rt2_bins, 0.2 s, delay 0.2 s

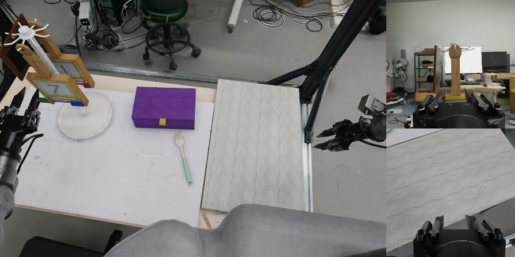R 405 -173 131, 15 38 -91, 93 -37 0, 41. L 338 659 324, 100 8 5, 8 -100 0, 34. Camera 6 173 872, 46 7 -88, 15 -99 0

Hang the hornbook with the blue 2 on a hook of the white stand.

0 128 128 128 128 128 128 134 105 126 142 127 128 128 138
